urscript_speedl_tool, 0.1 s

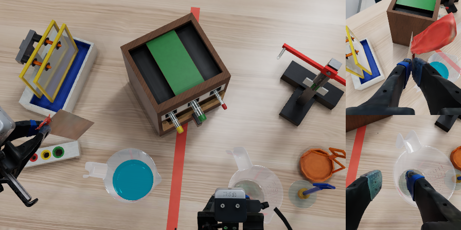R 94 710 74, 10 63 77, 99 -12 -3, 28. L -181 577 153, 61 53 58, 69 1 -73, 1. Camera 818, 0 96 29, 100 0 0

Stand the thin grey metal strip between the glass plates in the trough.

speedl(in_tool([0.006, -0.017, -0.007, 0.01, -0.02, 0.06]), a=5) # right
rq_move(178) # right
speedl(in_tool([-0.050, -0.106, -0.001, 0.42, -0.28, -0.46]), a=5) # left
rq_move(255) # left
